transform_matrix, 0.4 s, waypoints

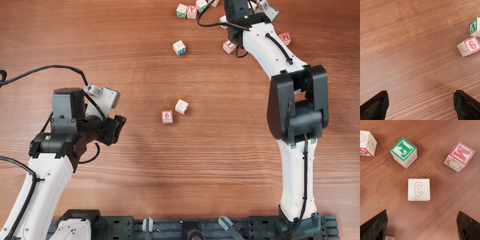R 553 -205 75, 46 -43 -78, -68 -74 1, 68. L 279 202 129, 51 -27 -82, -39 -92 6, 60. Camera 29 16 876, 31 1 -95, 0 -100 -1
right matrix: 0.577 -0.677 0.457 0.553 -0.523 -0.736 -0.430 -0.205 0.628 0.009 -0.778 0.075; gripper: 0.068
left matrix: 0.767 -0.386 0.513 0.279 -0.285 -0.921 -0.266 0.202 0.574 0.057 -0.817 0.129; gripper: 0.060

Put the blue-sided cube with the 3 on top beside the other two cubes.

right matrix: 0.572 -0.681 0.457 0.554 -0.521 -0.732 -0.439 -0.207 0.634 0.013 -0.773 0.075; gripper: 0.066
left matrix: 0.825 -0.114 0.554 0.272 -0.085 -0.993 -0.078 0.245 0.559 0.018 -0.829 0.135
